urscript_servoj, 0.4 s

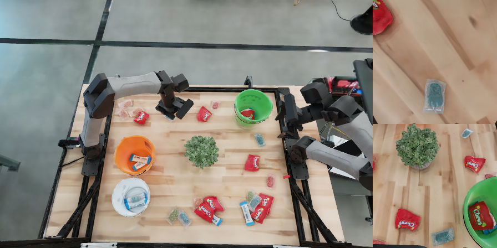R joints -53 41 55 -74 -31 -42, 65 -330 208, 2 67 -74, 100 -2 1, 74. L joints 33 119 92 -60 7 66, 216 138 69, -8 -11 -99, -82 57 0, 52. Camera -305 24 1045, 41 1 -91, 2 -100 -1
servoj([-0.9270, 0.7168, 0.9632, -1.2877, -0.5392, -0.7258]) # right
rq_move(1) # right
servoj([0.5742, 2.0703, 1.6116, -1.0523, 0.1235, 1.1487]) # left
rq_move(74) # left

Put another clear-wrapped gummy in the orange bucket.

servoj([0.5535, 2.1083, 1.6195, -1.0407, 0.1296, 1.1038]) # left
